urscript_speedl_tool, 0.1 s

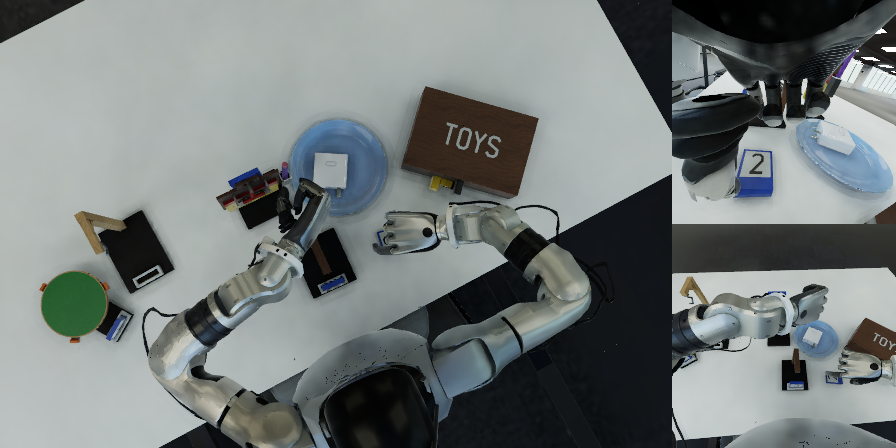R 113 1283 62, -15 99 -2, 98 15 11, 69, tips -13 -51 139, -15 -136 134, 5 -76 88, 19 -80 86, 30 -85 75. L -64 1119 133, -44 48 76, 89 11 44, 21, tips -1 79 134, -4 114 133, 7 79 84, 22 81 85, 36 82 77. Camera 1339, 0 100 7, 100 0 0

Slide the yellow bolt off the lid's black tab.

speedl(in_tool([0.001, 0.017, -0.019, 0.40, 0.07, 0.57]), a=5) # right
rq_move(31) # right
set_thumb([0.000, 0.000, 0.000]) # right
set_index([0.000, 0.000, 0.000]) # right
set_middle([0.000, 0.000, 0.000]) # right
set_ring([0.000, 0.000, 0.000]) # right
set_little([0.000, 0.000, 0.000]) # right
speedl(in_tool([0.000, 0.000, 0.000, 0.00, 0.00, 0.00]), a=5) # left
rq_move(182) # left
set_thumb([0.000, 0.000, 0.000]) # left
set_index([0.000, 0.000, 0.000]) # left
set_middle([0.000, 0.000, 0.000]) # left
set_ring([0.000, 0.000, 0.000]) # left
set_little([0.000, 0.000, 0.000]) # left
